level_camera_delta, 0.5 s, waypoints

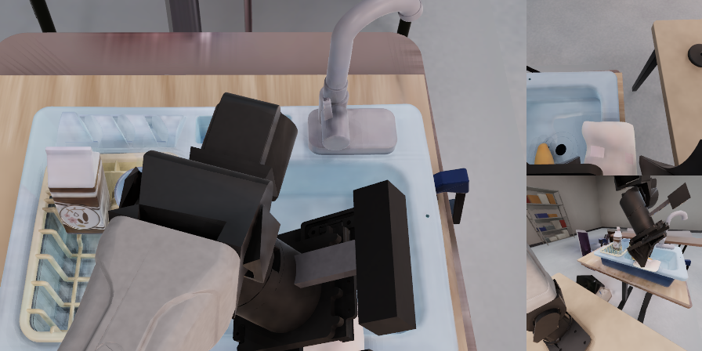R 33 579 189, 58 81 -1, -3 0 -100, 72. Camera 686, 0 86 51, 100 0 0

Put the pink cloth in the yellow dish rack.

R503516500500500500502
